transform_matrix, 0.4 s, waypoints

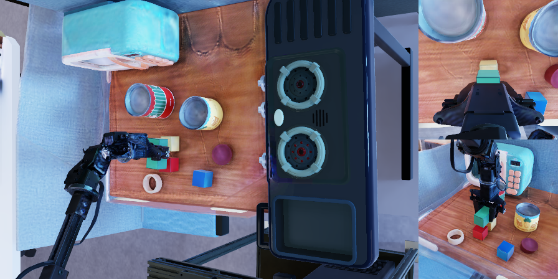R 324 74 59, 1 2 -100, -4 -100 -2, 30. Camera 364 -489 755, -2 53 -85, 3 -85 -53
matrix: 0.999 -0.039 0.011 0.324 -0.039 -0.999 0.022 0.074 0.010 -0.023 -1.000 0.059; gripper: 0.030

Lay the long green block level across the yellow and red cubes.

matrix: 1.000 -0.030 -0.002 0.322 -0.030 -1.000 0.009 0.076 -0.002 -0.009 -1.000 0.050; gripper: 0.022
